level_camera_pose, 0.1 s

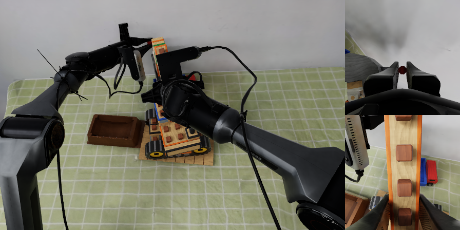R -35 503 406, -15 69 71, 97 -2 23, 31. L -100 522 596, 74 24 63, -12 -87 47, 12. Camera 711, -4 84 54, 100 5 0
R491626352485569571597498523031 L475631399574524563488413547012

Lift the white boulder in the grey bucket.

R491627352485570570597498523027 L476627396574523563488412546007
